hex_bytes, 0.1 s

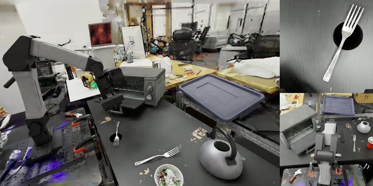R -176 359 598, 14 99 4, -89 15 -43, 31. Camera 475, -4 43 90, 100 10 0

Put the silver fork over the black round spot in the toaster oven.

80B7CA7F27A684D8BC968
